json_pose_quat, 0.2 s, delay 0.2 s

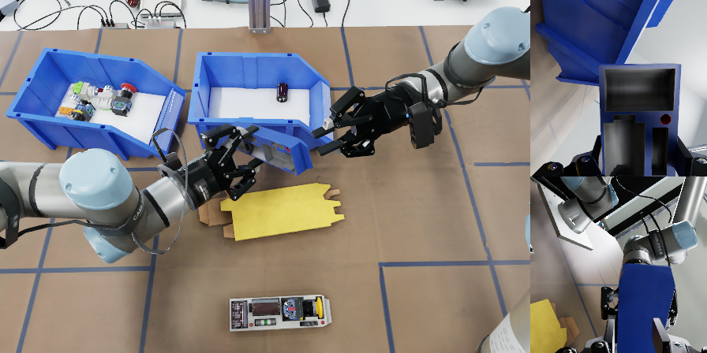R 482 -103 232, -38 91 -16, 42 32 85, 36. L 502 9 197, 63 -77 -12, 49 27 83, 61. Camera 152 2 771, 44 -1 -90, -2 -100 0
{"right": {"position": [0.482, -0.103, 0.232], "rotation": [0.291, -0.054, -0.758, -0.581], "gripper": 0.036}, "left": {"position": [0.502, 0.009, 0.197], "rotation": [0.664, 0.602, 0.443, 0.035], "gripper": 0.061}}

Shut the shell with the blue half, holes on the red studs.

{"right": {"position": [0.495, -0.095, 0.232], "rotation": [0.304, -0.088, -0.737, -0.597]}, "left": {"rotation": [0.663, 0.602, 0.444, 0.035], "gripper": 0.042}}
